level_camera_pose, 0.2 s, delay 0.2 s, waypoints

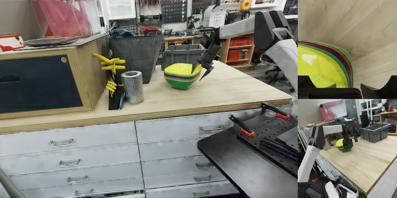R 255 306 807, -34 91 23, 75 41 -52, 58. Camera 387, -4 47 88, 100 8 0
R564576452466591523575541448058

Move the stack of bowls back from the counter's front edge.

R573553446465591524575542448074
